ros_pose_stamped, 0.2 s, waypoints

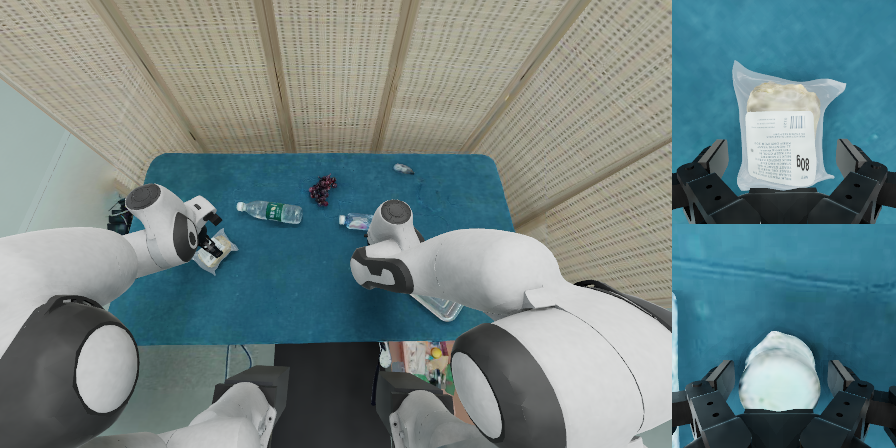R 474 -118 23, 0 0 -100, -100 -8 0, 73. L 454 416 78, 0 0 -100, -60 -80 0, 85. Camera 216 20 891, 38 0 -93, 4 -100 2
right_pose: {position: {x: 0.4738, y: -0.1179, z: 0.0230}, orientation: {x: 0.735, y: -0.678, z: 0.001, w: 0.001}}
right_gripper: {position: 0.0730}
left_pose: {position: {x: 0.4542, y: 0.4161, z: 0.0776}, orientation: {x: -0.948, y: 0.317, z: 0.001, w: 0.002}}
left_gripper: {position: 0.0849}

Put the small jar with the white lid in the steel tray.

right_pose: {position: {x: 0.4739, y: -0.1187, z: 0.0251}, orientation: {x: 0.735, y: -0.678, z: 0.001, w: 0.000}}
right_gripper: {position: 0.0315}
